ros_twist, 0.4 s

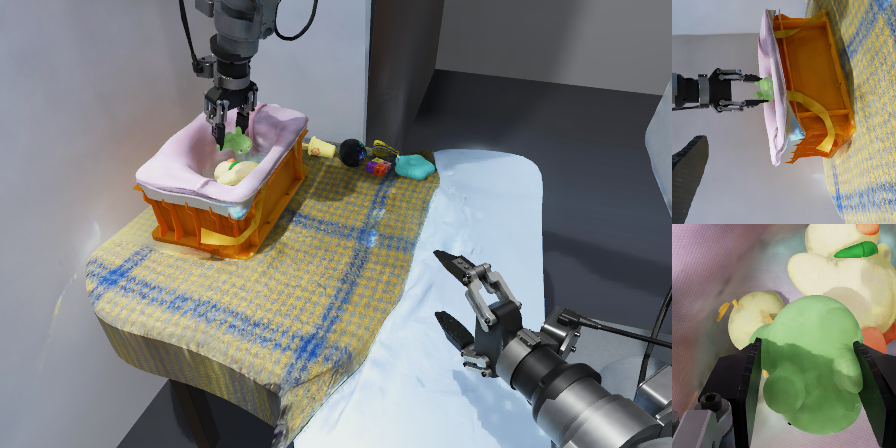R 697 -100 161, 21 -6 -98, -38 -92 -3, 44. L 289 169 190, 69 -70 -16, -16 7 -99, 88. Camera 291 561 601, 22 -73 -65, -96 -29 0

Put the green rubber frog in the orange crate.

right_twist: {linear: {x: 0.002, y: 0.000, z: -0.116}, angular: {x: -0.02, y: -0.01, z: 0.00}}
right_gripper: {position: 0.000}
left_twist: {linear: {x: 0.000, y: 0.000, z: 0.000}, angular: {x: 0.00, y: 0.00, z: 0.00}}
left_gripper: {position: 0.089}
